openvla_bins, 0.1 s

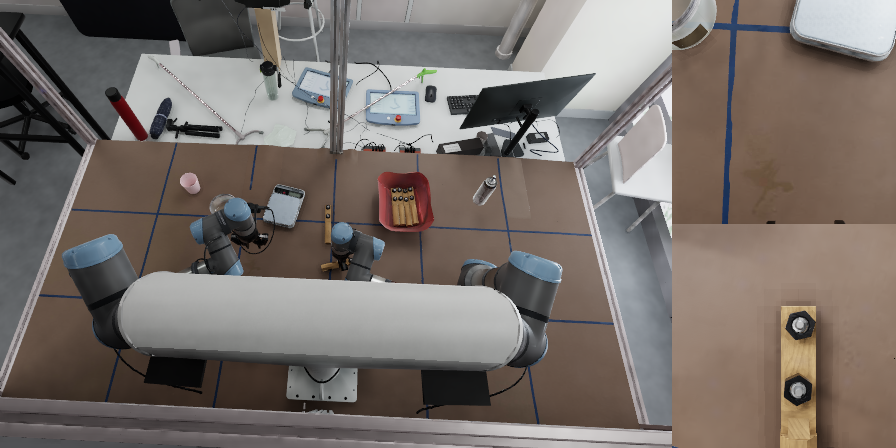R 18 159 1655, -1 42 91, 24 88 -40, 42. L -321 84 1520, -1 42 91, 100 1 1, 42. Camera 1609, 2 -42 -91

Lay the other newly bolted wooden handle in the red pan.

128 129 128 128 128 128 121 128 128 128 128 128 128 122
